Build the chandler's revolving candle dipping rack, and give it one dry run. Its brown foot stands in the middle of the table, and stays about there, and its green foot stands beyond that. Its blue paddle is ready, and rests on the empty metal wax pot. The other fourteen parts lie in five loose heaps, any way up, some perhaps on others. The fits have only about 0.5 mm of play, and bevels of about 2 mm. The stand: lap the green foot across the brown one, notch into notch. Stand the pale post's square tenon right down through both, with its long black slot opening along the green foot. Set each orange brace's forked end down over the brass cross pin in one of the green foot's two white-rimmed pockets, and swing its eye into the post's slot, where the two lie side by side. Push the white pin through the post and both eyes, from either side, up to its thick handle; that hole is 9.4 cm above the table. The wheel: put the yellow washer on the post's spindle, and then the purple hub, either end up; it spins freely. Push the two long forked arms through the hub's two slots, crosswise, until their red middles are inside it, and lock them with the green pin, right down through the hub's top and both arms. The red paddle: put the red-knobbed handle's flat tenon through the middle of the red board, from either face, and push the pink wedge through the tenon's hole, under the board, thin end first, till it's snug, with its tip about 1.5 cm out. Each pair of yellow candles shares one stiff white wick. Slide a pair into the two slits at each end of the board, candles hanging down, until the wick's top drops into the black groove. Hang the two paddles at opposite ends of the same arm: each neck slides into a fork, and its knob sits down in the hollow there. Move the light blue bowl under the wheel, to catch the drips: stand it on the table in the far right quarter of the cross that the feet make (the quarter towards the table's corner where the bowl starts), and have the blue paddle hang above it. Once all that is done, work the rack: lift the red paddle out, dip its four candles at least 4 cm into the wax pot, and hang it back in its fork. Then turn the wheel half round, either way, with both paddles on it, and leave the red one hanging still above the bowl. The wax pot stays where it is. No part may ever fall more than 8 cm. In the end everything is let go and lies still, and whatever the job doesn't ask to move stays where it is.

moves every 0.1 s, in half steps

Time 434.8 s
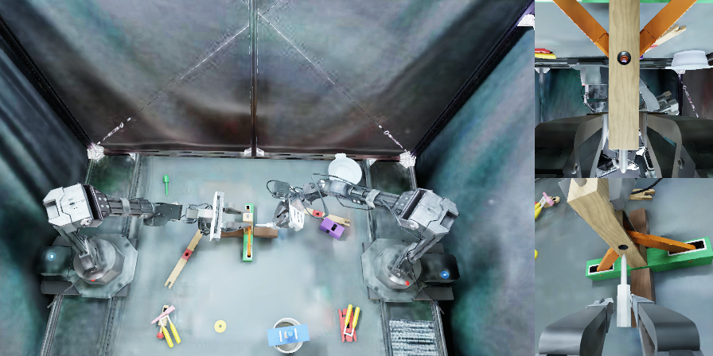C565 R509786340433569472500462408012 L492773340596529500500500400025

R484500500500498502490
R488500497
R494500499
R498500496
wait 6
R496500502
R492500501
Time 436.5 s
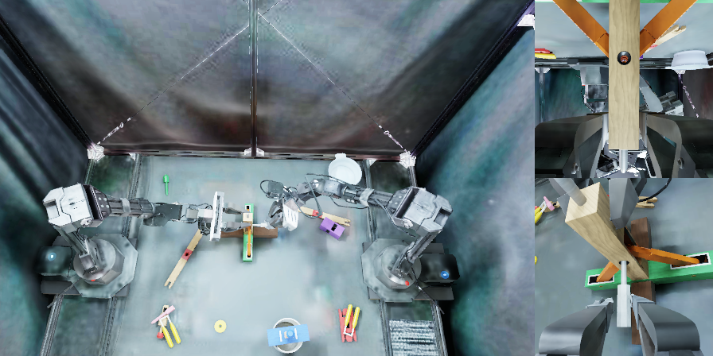C565 R504786340433568471501462408012 L492773340596529500500500400025

R486500500
R486500500
R488502499
R488502499
R486500500
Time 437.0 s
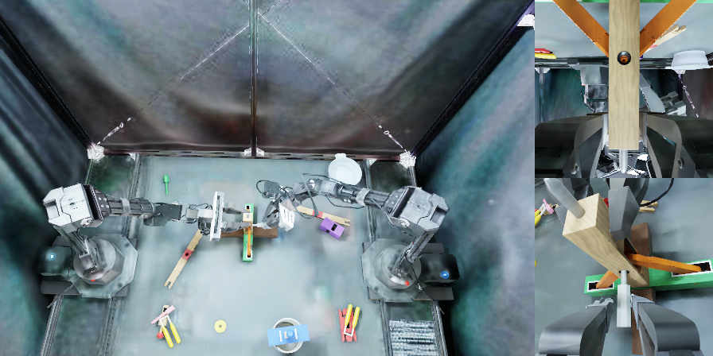C565 R501786340433568471501462408012 L492773340596529500500500400025

R488502503
R488502501
R486502498
R488500501
R490500501
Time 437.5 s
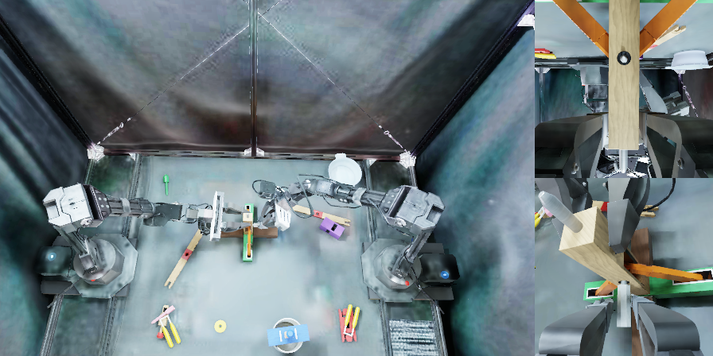C565 R498786340433568471501462408012 L492773340596529500500500400025

R490500499
R492500499
R496500502
hold
hold
